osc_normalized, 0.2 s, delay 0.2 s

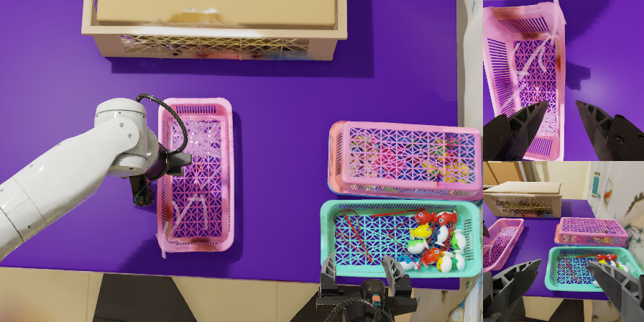R 255 -209 142, 80 11 -59, 13 -99 -1, 79. L 374 146 45, 3 -11 -99, -16 98 -11, 47. Camera 133 -36 1343, 21 3 -98, 15 -99 0

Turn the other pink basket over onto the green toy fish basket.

[0.050, 0.029, 0.065, -0.001, -0.001, 0.084, -1.00, -0.001, 0.001, -0.018, 0.000, 0.000, 0.000, -0.05]
